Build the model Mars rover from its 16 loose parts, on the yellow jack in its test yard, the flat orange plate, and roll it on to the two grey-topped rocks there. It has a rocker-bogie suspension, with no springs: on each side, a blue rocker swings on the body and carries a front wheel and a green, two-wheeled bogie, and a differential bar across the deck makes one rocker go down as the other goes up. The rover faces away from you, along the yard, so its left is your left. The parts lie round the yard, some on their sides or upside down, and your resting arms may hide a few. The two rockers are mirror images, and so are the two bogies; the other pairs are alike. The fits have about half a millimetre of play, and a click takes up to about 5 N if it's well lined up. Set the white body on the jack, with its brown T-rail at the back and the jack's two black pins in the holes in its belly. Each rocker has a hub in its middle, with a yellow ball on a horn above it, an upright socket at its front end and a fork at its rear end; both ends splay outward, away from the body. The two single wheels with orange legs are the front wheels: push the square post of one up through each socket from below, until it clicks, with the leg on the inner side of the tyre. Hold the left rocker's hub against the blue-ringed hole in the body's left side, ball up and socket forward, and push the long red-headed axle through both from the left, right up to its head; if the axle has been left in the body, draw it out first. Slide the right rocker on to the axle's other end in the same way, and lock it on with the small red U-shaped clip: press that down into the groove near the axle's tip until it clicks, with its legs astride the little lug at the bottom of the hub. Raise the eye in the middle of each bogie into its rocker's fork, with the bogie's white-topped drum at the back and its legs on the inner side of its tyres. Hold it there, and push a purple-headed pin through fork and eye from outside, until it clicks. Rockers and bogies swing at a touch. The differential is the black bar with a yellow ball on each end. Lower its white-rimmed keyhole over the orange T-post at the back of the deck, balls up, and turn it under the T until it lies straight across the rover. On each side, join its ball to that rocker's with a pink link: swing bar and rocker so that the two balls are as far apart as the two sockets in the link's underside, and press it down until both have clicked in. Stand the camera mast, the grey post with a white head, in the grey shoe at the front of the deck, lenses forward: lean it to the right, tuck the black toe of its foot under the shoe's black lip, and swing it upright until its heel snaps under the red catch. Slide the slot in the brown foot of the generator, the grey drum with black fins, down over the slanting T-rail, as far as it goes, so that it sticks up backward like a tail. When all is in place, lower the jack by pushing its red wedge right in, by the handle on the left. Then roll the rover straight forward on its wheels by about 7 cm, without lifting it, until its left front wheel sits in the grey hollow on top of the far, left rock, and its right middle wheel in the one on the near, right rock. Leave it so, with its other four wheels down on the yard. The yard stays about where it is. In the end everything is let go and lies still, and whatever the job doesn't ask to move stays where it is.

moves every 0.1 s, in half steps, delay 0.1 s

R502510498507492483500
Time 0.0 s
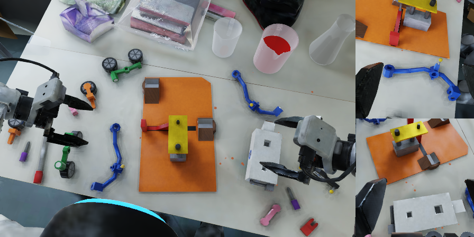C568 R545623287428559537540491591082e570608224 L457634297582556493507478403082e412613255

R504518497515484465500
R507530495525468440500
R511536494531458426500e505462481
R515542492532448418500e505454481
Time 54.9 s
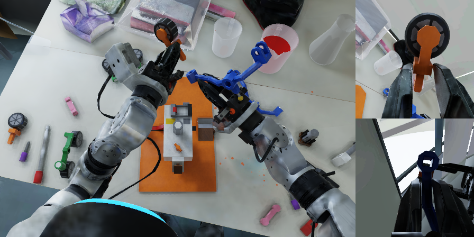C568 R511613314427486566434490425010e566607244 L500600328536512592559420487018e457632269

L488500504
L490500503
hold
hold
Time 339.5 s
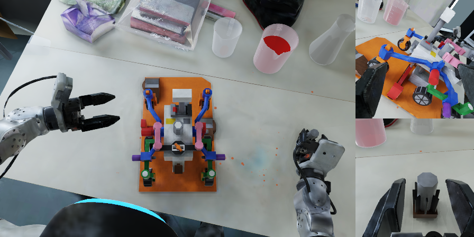C568 R589655302532524592595498467041e563624218 L471628308595515527530456416073e410602256

hold
hold
hold
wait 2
R498500500500500500466
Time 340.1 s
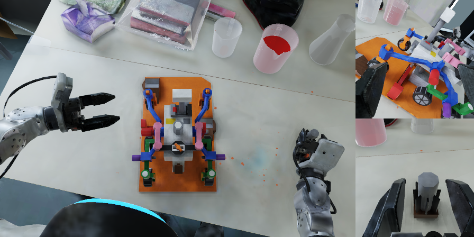C568 R589656302532524592595498468041e563624218 L471628308595515527530456416073e410602256

R498500500500500500466
R500500500500500500479
R498500500500500500489
R498500500500500500489
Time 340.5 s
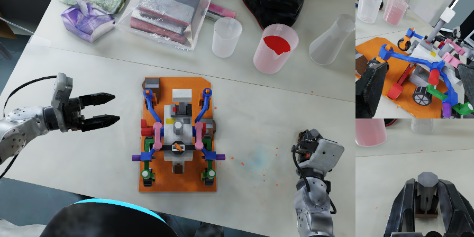C568 R589656302532524592595498468020e563624218 L471628308595515527530456416073e410602256

R500498500500500500489
hold
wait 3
R494478499502496498490
R486456498503492495490
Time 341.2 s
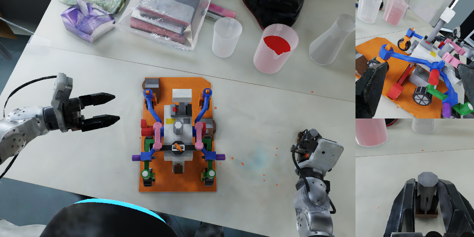C568 R588655302531524592595498469020e563624218 L471628308595515527530456416073e410602256

R448434494516474483490
R415424489529458477490
R386418483538442468490
R372412481543436461490
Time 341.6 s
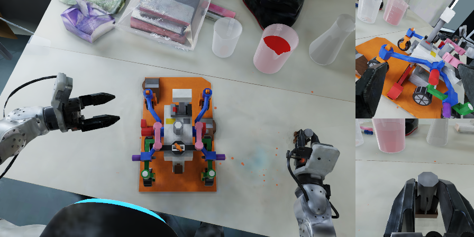C568 R579647300517515597598492484020e564620213 L471628308595515527530456416073e410602256

R365412476544434459490
R362416470544434459490
R361422464542434459490
R363424462542434457490
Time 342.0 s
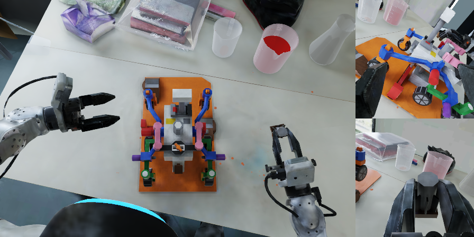C568 R556632296480490597594469516020e564619210 L471628308595515527530456416073e410602256

R364430458542434457490
R366434458542434459490e500506516
R376442456541440461490e501510520
R386450456539446464490
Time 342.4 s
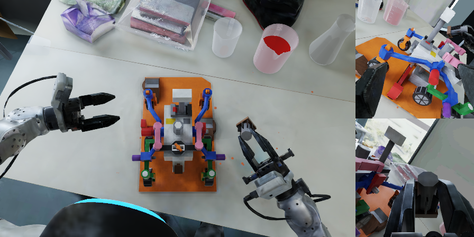C568 R532620290440478577571440538020e565618212 L471628308595515527530456416073e410602256

R401464458531452467490
R411474463526456472490
R422488463518460473490
R426500465514462474490
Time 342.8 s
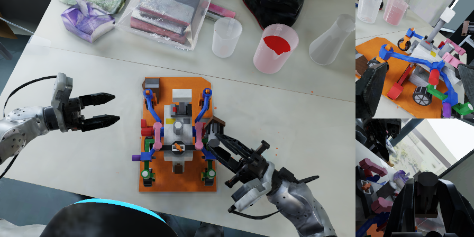C568 R515612284417480552545420540020e566619217 L471628308595515527530456416073e410602256

R434518463508466471490
R440532465503468469490
R454548464495472466490
R463554467491476467490
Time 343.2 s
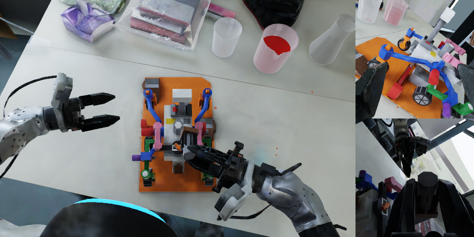C568 R503615277406494533520411542020e566618222 L471628308595515527530456416073e410602256

R478554473490484473490
R485546478491488479490
R493538481494494489490
R495532481497496494490
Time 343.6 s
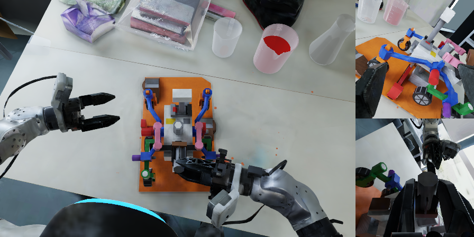C568 R499624273403511523501411546020e567617224 L471628308595515527530456416073e410602256

R496518486
R497506494
hold
hold
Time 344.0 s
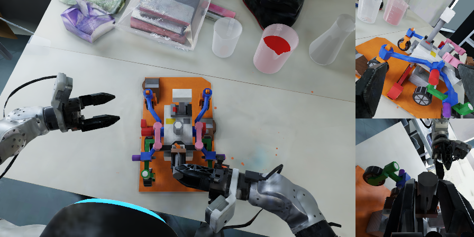C568 R499627271403514522498412547020e566618223 L471628308595515527530456416073e410602256

R498496498
R498496498
hold
hold
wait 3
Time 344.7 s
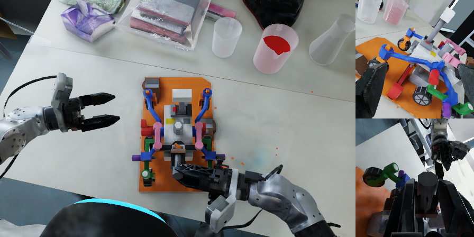C568 R499627271403513522499412547020e566618223 L471628308595515527530456416073e410602256

hold
hold
R501506496498498500490
R503514491498496500490
R503514493
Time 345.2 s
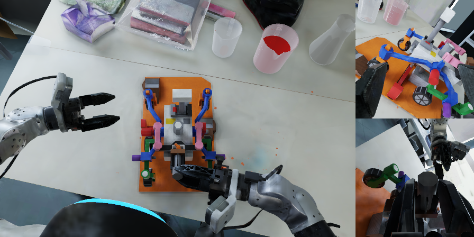C568 R499627270403512521500412548020e566618223 L471628308595515527530456416073e410602256

R501512496
R501512496
R501512494
R501514494
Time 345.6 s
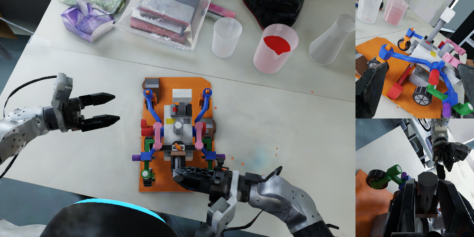C568 R499628270403511520500412548020e566619223 L471628308595515527530456416073e410602256

R501512496
R501512496
R501512496
R500510498
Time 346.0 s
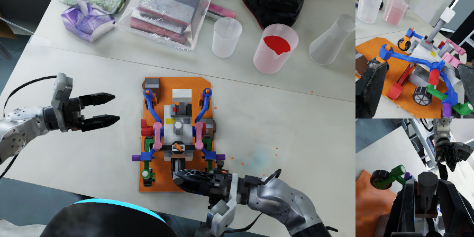C568 R499630269403511520500413549020e566620222 L471628308595515527530456416073e410602256

R500508498
R500506498
R500506498
R500504498
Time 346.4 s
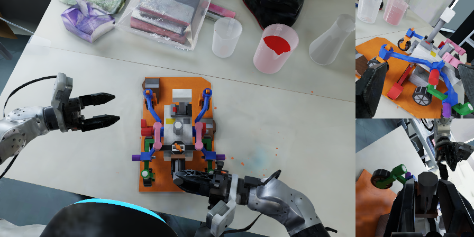C568 R499630269403511520500412548020e565620222 L471628308595515527530456416073e410602256

R500504498
R500504498
hold
R499508496
R499512494
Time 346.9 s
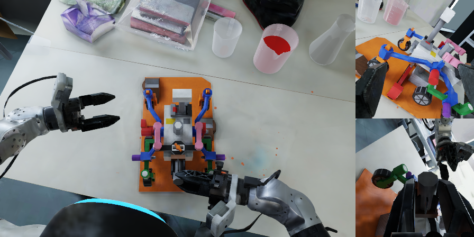C568 R499631268403512520499412548020e565620221 L471628308595515527530456416073e410602256

R499514492
R501512494
R501512494
R501510494
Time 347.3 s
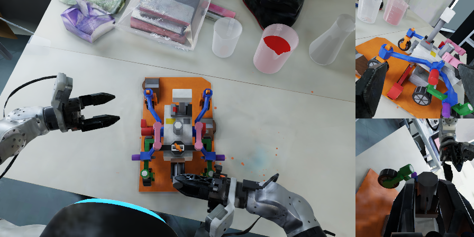C568 R499633267403513520498412548020e565621220 L471628308595515527530456416073e410602256

R501510496
R501508496
R501510496498500500490
R501512496
